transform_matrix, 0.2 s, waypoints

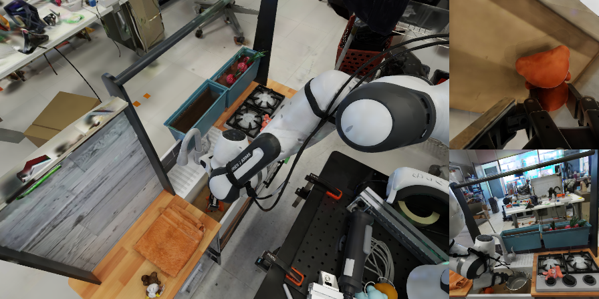R 608 63 -59, 2 35 -94, -53 80 28, 35. Camera 369 302 841, 32 -44 -84, -80 -59 0
matrix: -0.847 -0.531 0.025 0.608 -0.491 0.799 0.346 0.063 -0.204 0.281 -0.938 -0.059; gripper: 0.035

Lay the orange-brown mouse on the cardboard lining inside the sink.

matrix: -0.851 -0.524 0.026 0.618 -0.485 0.804 0.345 0.062 -0.202 0.281 -0.938 -0.069; gripper: 0.050
